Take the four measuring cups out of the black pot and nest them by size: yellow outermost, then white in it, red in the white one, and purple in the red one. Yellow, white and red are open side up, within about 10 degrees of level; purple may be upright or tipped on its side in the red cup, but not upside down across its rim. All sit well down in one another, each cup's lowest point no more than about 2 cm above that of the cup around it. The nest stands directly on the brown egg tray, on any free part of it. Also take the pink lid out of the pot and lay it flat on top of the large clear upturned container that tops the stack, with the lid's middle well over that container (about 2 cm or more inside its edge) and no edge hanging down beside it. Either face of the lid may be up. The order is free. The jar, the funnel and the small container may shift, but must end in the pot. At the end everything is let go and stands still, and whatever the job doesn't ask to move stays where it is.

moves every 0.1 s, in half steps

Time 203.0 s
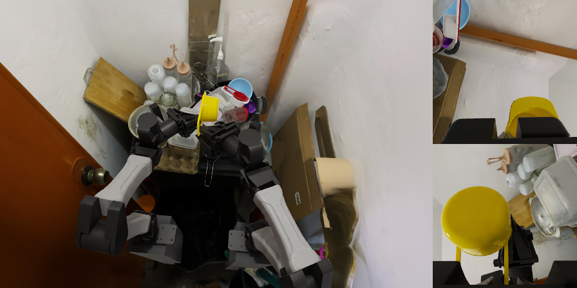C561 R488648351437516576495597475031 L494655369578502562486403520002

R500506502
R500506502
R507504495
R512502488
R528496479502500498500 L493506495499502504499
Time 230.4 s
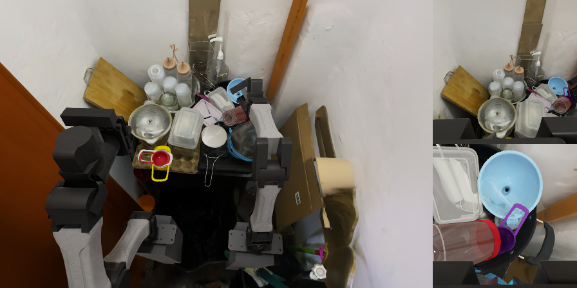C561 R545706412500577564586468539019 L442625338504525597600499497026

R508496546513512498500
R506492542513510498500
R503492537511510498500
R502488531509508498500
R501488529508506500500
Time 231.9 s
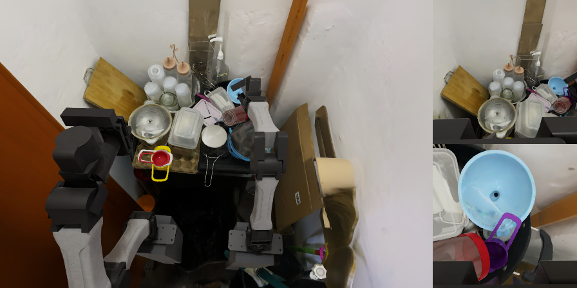C561 R547709420506574567588465531019 L442625338504525597600499497026

R498490510
R497496504
hold
R498504498
R498504498
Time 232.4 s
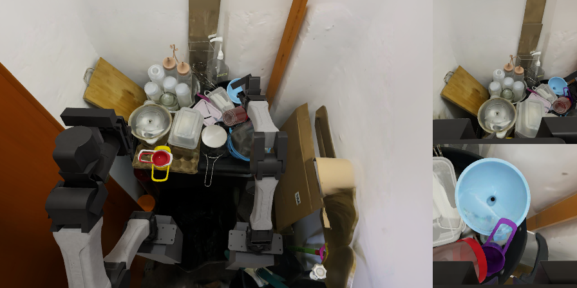C561 R547708421506573568589464530019 L442625338504525597600499497026

R500504498
R500504498
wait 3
R500502500499496506500
R502504502498494510500
R501506506497488518500
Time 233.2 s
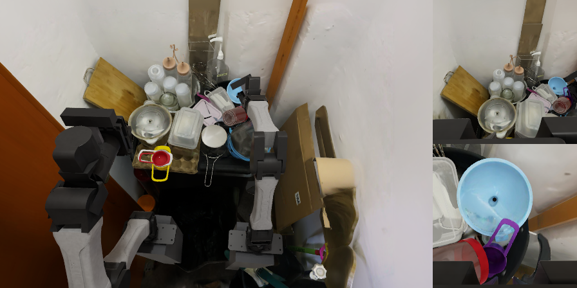C561 R546709421504573568589466531019 L442625338504525597600499497026

R502510509495484526500
R506514509493484525500
R502520509492486523500
R492526509493488515500
R484528509494488509500
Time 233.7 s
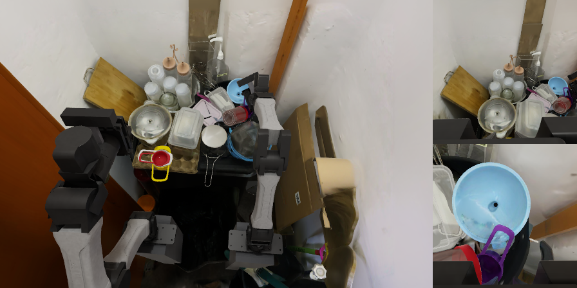C561 R548711425492574567590477536019 L442625338504525597600499497026

R487522504495492505500
R491516506497494504500
R495512507
R494510509
R496510509
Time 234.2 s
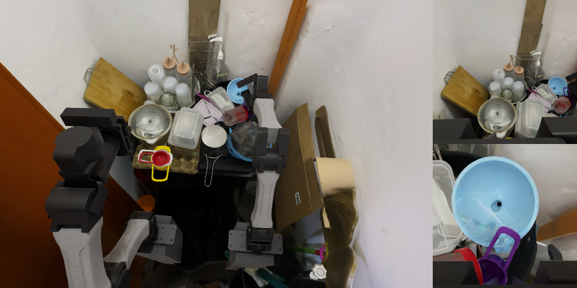C561 R547715427490575566590479537019 L442625338504525597600499497026

R496510509
R496510511
R495508507
R495504505
R496500501
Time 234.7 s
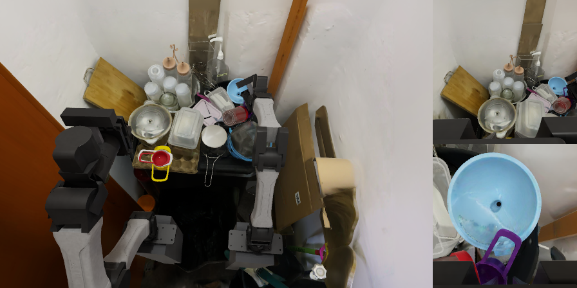C561 R547717428490575566590479537019 L442625338504525597600499497026

R495498503500496502480
R496498501500496502480
R496498501500496502493
R496502499
R496502499
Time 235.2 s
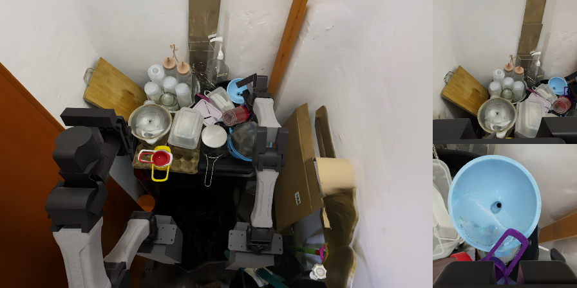C561 R547716428490575566590479538001 L442625338504525597600499497026

hold
hold
hold
hold
hold
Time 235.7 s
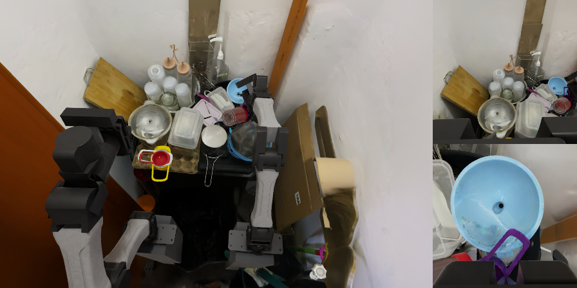C561 R546716428488575565590480539001 L442625338504525597600499497026

hold
R504498501
R506494501
R512488502504500499499
R518484503506500499499
R523474506508500500499
R529464507511500498499
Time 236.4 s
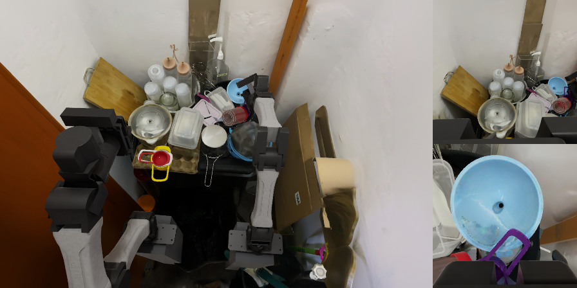C561 R547716428487575565589481540001 L442625338504525597600499497026

R525446509511500496499
R521428510511500494499
R512400500509500494499
R506386489507500495499
R490384455503494493499
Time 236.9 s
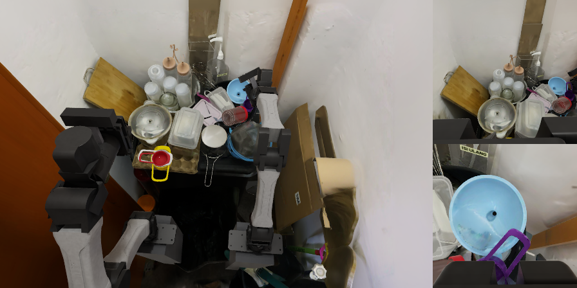C561 R549708430487573567589479541001 L442625338504525597600499497026

R475382428500488490499
R464390410500482490499
R454410408498478487499
R448436407496476489499
R460466430494482491499
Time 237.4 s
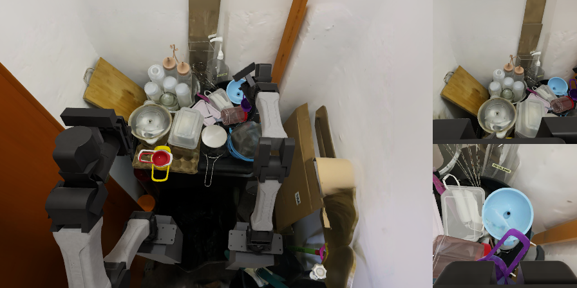C561 R541691416483574565582474551001 L442625338504525597600499497026

R468472429494484491499
R469468425496484489499
R466456412496482487499
R474450430500486490499
R470446433502484488499
